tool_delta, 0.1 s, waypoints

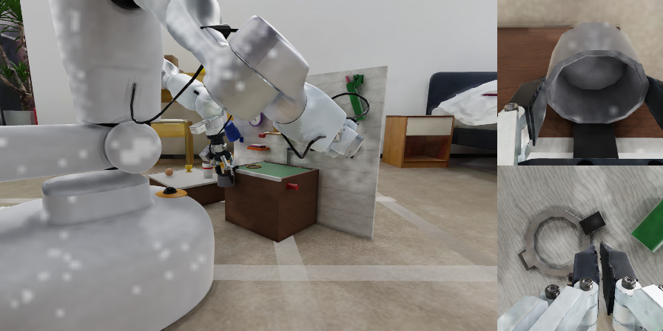R 332 52 910, 43 0 90, 45 -87 -21, 3. L -88 249 1030, 18 97 17, -69 1 72, 66. Camera 448, 0 18 98, 100 0 0

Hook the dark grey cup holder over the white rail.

R499499500500500500501 L504501509500500500484
